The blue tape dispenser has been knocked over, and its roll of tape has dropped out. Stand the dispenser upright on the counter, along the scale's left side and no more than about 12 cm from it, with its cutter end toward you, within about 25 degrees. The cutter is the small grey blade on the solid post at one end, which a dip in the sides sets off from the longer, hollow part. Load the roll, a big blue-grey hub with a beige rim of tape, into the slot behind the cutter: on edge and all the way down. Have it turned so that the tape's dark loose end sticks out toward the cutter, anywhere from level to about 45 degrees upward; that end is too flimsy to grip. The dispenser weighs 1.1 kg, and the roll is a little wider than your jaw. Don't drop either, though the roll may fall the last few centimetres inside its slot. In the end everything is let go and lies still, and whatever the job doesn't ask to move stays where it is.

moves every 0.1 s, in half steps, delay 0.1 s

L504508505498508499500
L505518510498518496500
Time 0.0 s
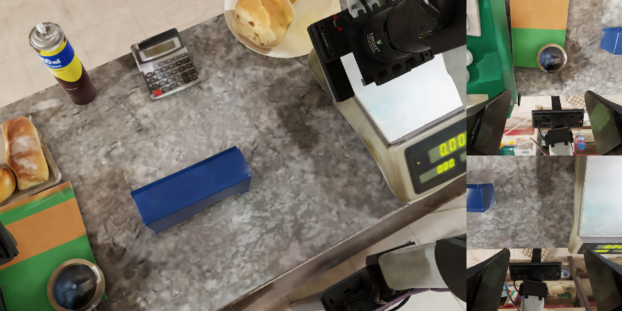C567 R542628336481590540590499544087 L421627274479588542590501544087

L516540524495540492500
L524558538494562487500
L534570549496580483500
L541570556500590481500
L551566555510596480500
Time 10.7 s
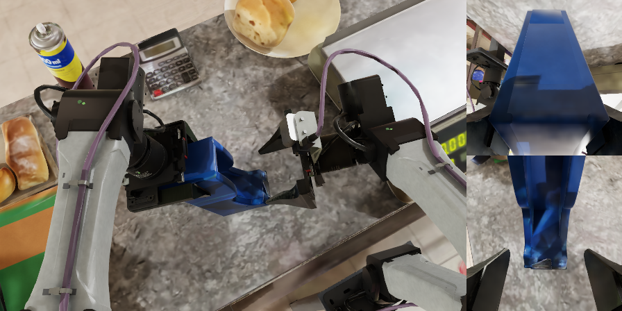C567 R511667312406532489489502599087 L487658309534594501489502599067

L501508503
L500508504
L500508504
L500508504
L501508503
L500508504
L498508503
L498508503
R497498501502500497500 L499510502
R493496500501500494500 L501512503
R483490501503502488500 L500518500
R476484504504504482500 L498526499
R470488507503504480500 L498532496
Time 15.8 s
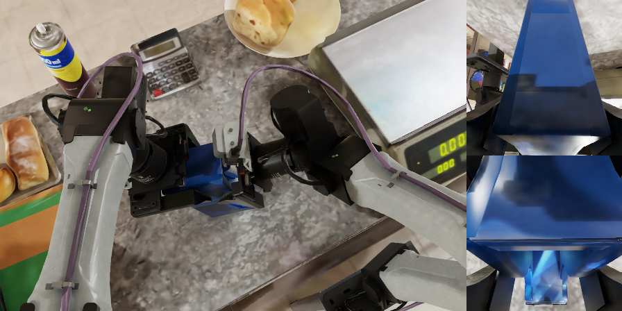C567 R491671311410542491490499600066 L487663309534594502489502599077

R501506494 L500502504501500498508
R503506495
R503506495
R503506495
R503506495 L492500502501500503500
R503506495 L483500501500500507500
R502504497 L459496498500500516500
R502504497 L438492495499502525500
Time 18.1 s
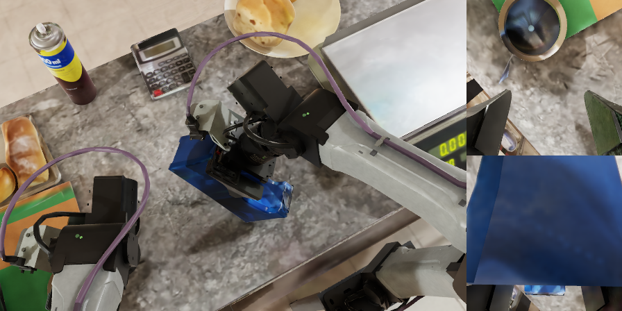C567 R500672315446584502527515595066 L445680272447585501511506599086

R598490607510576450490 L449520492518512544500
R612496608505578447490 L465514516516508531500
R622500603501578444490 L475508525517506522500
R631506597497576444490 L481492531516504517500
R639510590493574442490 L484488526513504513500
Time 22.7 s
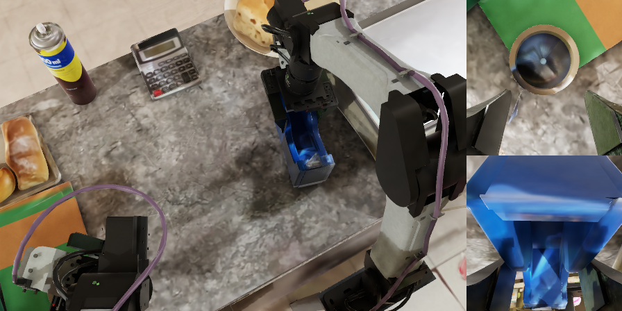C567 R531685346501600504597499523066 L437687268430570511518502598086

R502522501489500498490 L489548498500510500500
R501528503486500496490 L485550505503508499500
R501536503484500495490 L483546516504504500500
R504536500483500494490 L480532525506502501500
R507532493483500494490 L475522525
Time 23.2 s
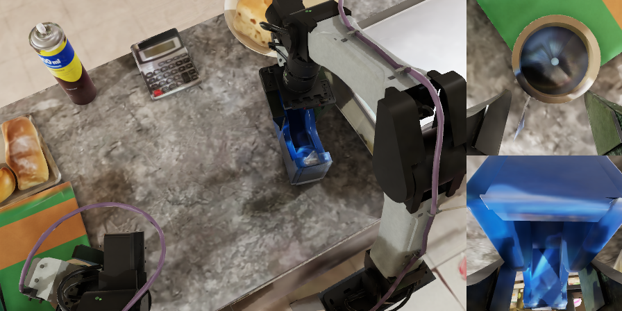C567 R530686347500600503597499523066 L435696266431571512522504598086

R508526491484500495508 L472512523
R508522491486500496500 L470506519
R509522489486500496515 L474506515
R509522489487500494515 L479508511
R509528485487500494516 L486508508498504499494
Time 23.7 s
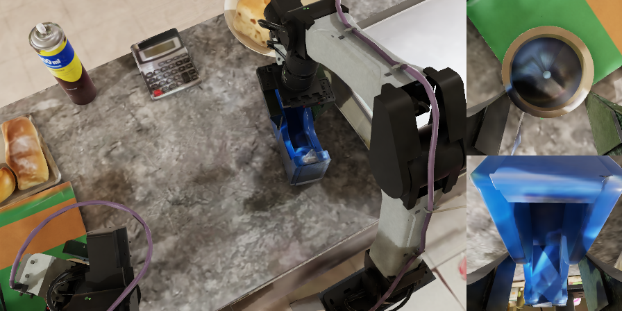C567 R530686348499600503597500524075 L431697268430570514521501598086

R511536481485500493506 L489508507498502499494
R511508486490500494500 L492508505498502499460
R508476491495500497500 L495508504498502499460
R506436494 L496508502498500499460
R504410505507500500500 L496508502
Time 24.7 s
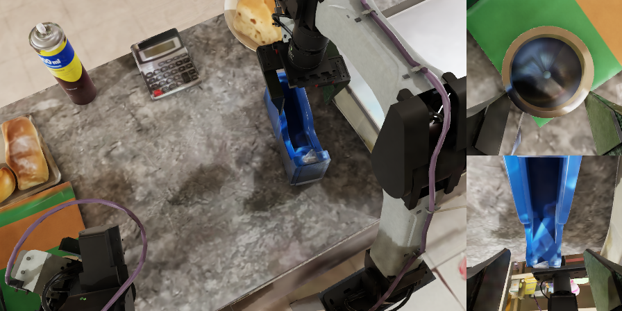C567 R532668349499600503597500523086 L429697269430570515522502597086

R602398525530518504500 L503492499
R617418532531522503500 L503458499
R620428538534524502500 L503424499
R619436543538522500500 L514382511503500495490
R618436549543522498500 L522354521510500495490
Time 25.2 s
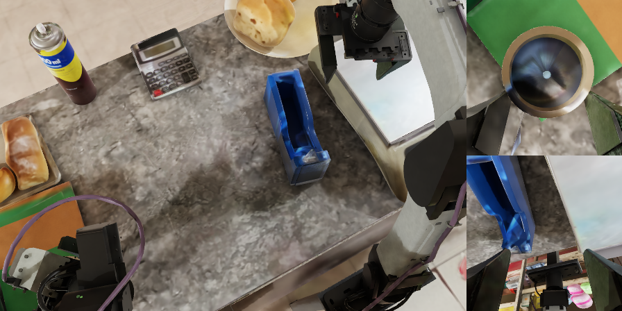C567 R553654354498599516600501506086 L429693270431571514523503597086

R615444557547522496500 L559368541518502483490
R615450566550522495500 L594394550524504472490
R588456563546516493500 L621420563526504462490
R566464557542510493500 L629430569529502457490
R534468544534502495500 L630436579528498454490
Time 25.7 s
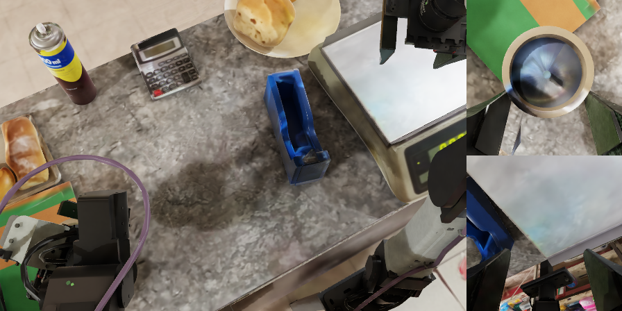C567 R575649359503596529599500488086 L442670283442576530528484595086

R516470535529498494500 L632438583530498451490
R510470530526498495500 L636440588530498448490
R509470527524498496500 L637440591529500445490
R509472524524498496500 L641444596526500443490
R509470524524500496500 L643446599525502440490
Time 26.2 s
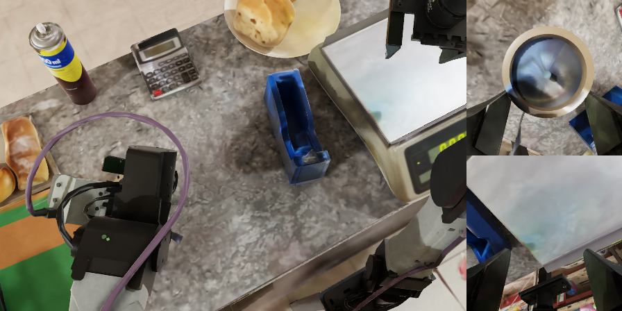C567 R577649361504594533599500488086 L467661301466583544524462589086

R508474521521500496500 L649450605523502436490
R507480523517500496500 L653448610524504435490
R505492519508500498500 L658448618523506432490
R503502514 L661448620521506431490
R503504507 L666452620518508432490
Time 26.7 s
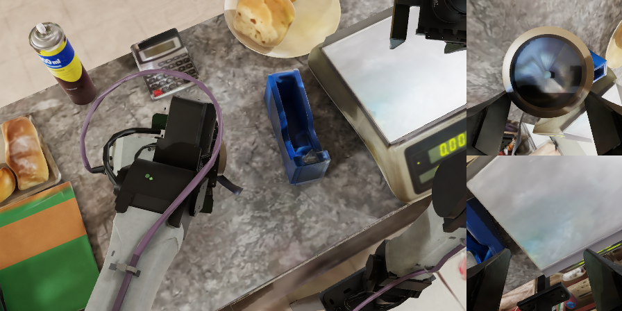C567 R578645363505591542599500488086 L492659319496587550512451586085

R501504506 L667454618515510429490
R501506503 L668458617511512429490
R501506503 L669460615509514428490
R501504503 L650470596506514436490
R501504503 L632480576506512445490
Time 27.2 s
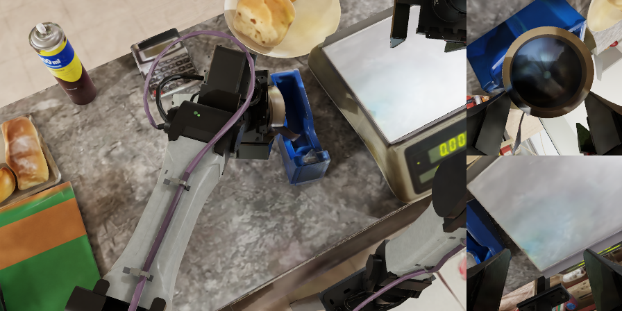C567 R578645363505591542599500488086 L517661341528582550499448585085

R501504503 L593480543506508459490
L563476527509506470490
L544464515511504478490
L537468513508504484490
L533476508506502487490
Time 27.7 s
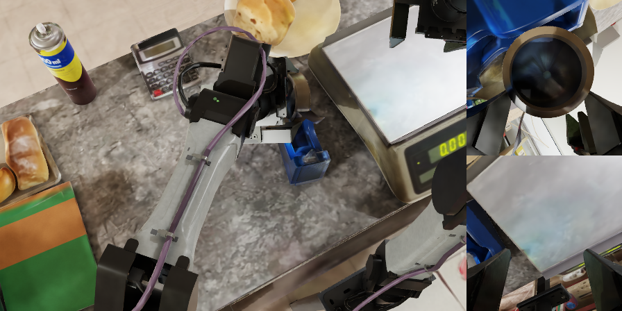C567 R578646364505591542599500488086 L527663347542576549493449586085

L531478507506502487490
R499502497 L531476507506502487490
R499502497 L531476507506502487490
R499502497 L527480505504502490490
L520484505504502493490
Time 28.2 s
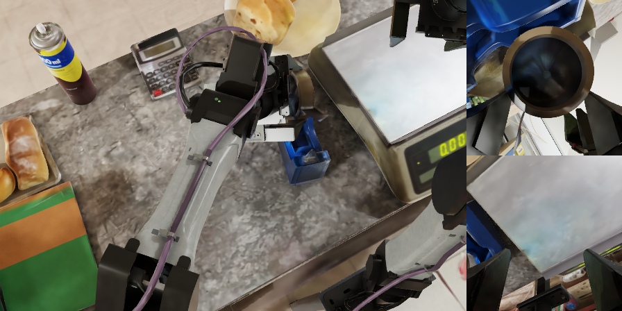C567 R578645364505591542599500488086 L529662348545575549492448585085

L511486505
L503486507
L499486506
L498490503
L496494502
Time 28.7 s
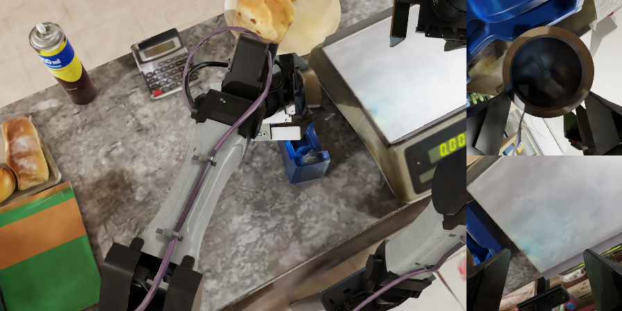C567 R578645364505591542599500488086 L532661348547573550491448585085

hold
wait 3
L496500500506500499490
L496502500509500496490
L494506499521502492490
L490506494532504487490
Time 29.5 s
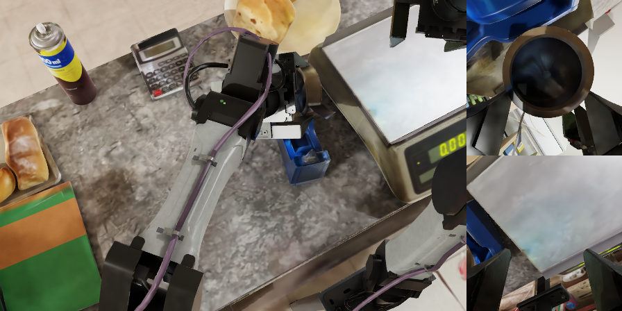C567 R578645364505591542599500488086 L532663349548571552491446584085

L490486496541506483490
L489456507553506479490
L489442519551504482490
L490444517543502487490
L494462513533502492490
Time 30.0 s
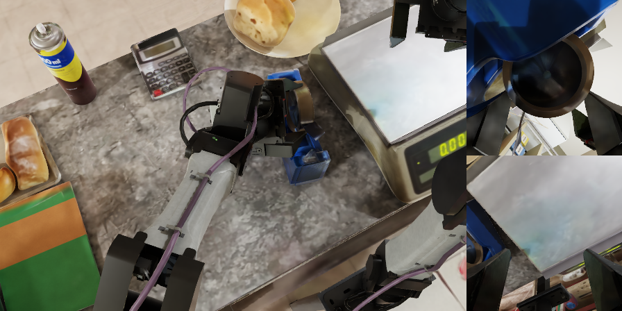C567 R578645364505591542599500488086 L531672347554561559487437576085

L497484505525502494490
L494508501517502496490
L493526500513502498490
L493534500509502501490
L491546499
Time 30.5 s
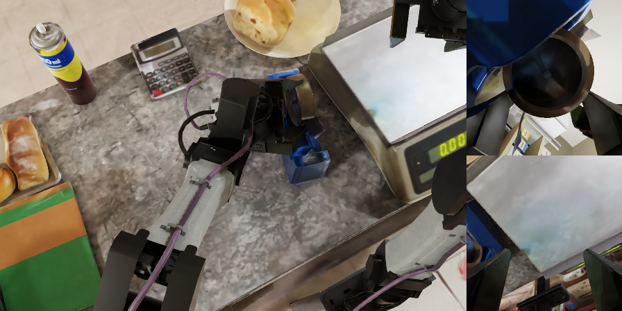C567 R578645364505591542599500488086 L531671348556551565485429569085

L489548498
L490546496
L491536495
L489528495
L490528494
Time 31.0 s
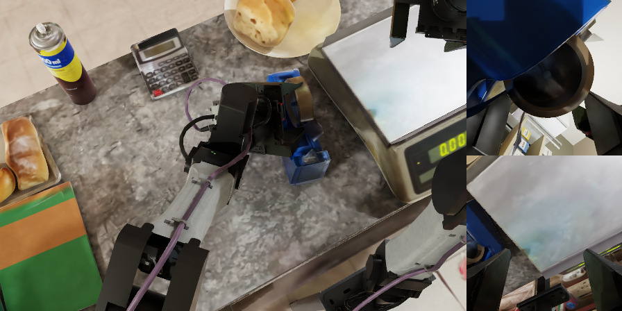C567 R578645364505591542599500488086 L531674349557550565485428568085

L491528495
L491528495
L490524496
L492518498
L494506499
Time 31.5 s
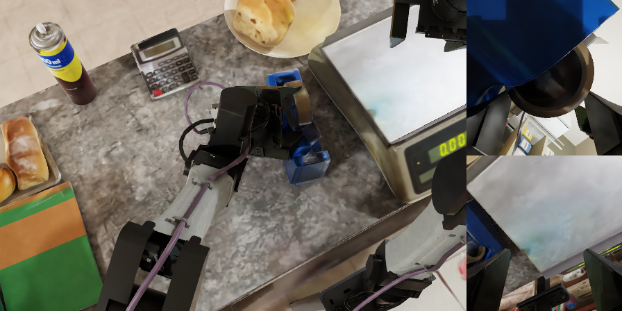C567 R578645364505591542599500488086 L531676348557550565486428568085

L497508498
L497508498
L496508500
L496508500
L497508498
L498508499
L498508499
L498506499
L498506499
L497506501497498501514
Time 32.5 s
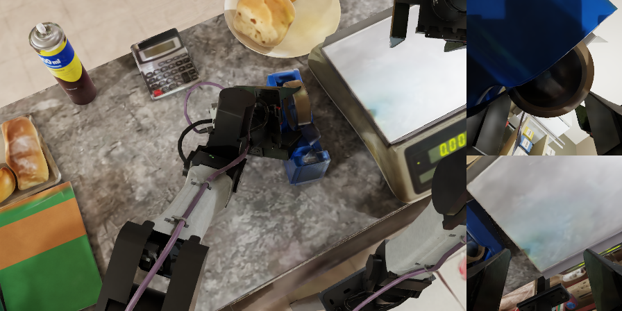C567 R578645364505591542599500488086 L531676348557550565486427567085

L497506501
L498506499
L498506499
L498506499
L498506499
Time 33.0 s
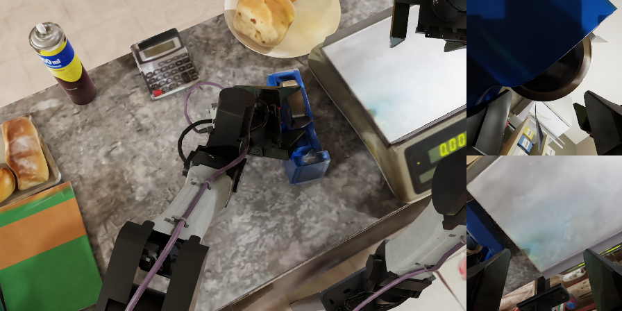C567 R578645364505591542599500488086 L531676348557550565486427567086

L498506499
L498506499
L498506499
L498506499
L494502494
L491498488
L479488473
L467478459
L458464446
L458446442
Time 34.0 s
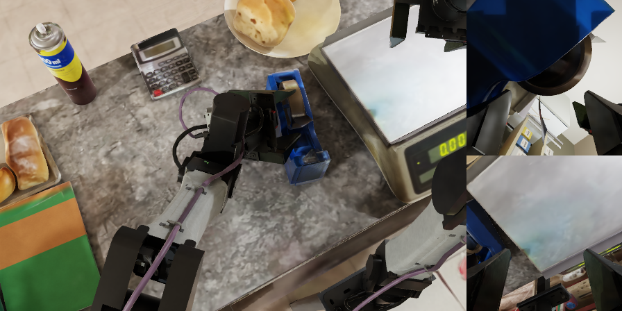C567 R578645364505591542599500488086 L527676346556550566484428568086

L466416444
L471388447507506500500
L485376460511508497500
L494380468515510495500
L504412474512510496500
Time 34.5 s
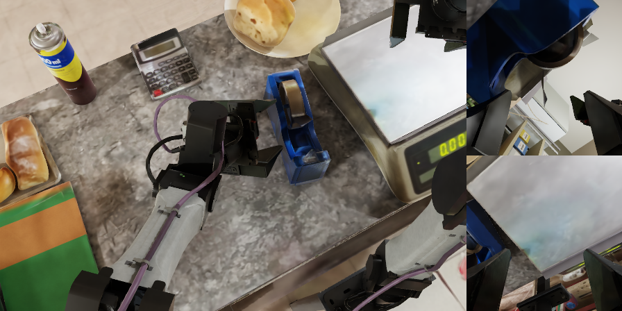C567 R578645364505591542599500488086 L518669338552555565485431571086

L510436480510510495500
L513444487510508495500
L513440489513508494500
L513438489513508494500
L512438491513508494500
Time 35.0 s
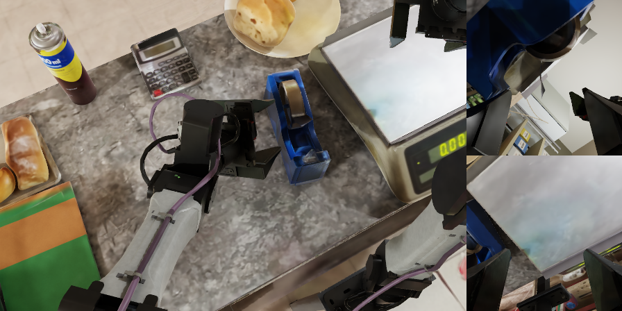C567 R578645364505591542599500488086 L518667336553556564485432572086

L512442491513508494500
L510454495512506496500
L507474500507504497500
L506490501
L505496503
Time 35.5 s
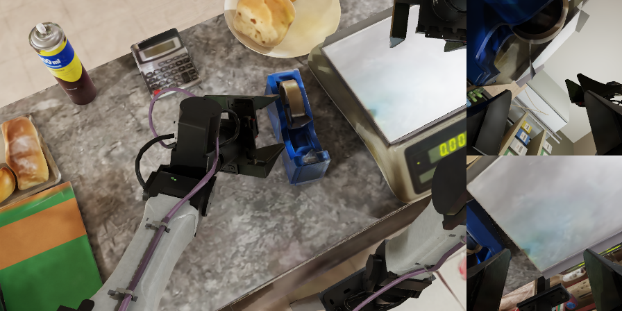C567 R578645364505591542599500488086 L519660334556552565486429569086

L504496505
L501496506
L501496506
L501496506
L501496506
L501496506
L500498504
hold
L499502502
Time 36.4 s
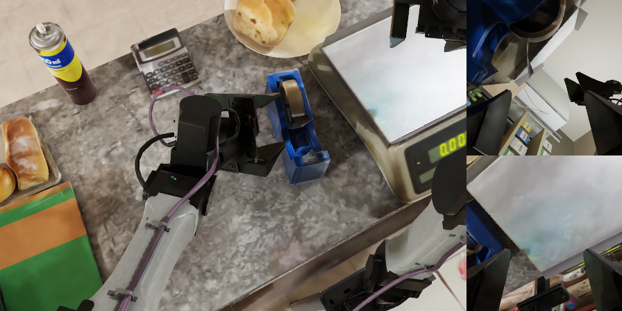C567 R578645364505591542599500488086 L519659335556551565486428568086

L501502503
hold
hold
L499504502
L499504502
L499504502
L499504502
L499504502
L502504501
L502504501
L499504502
L499504502
L500506500
L500504500
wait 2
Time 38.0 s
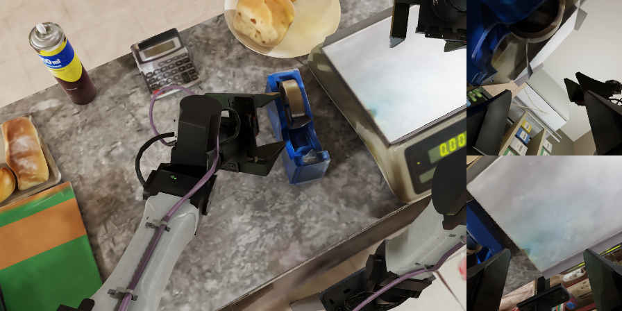C567 R578645364505591542599500488086 L519660335556551565486428568086

done
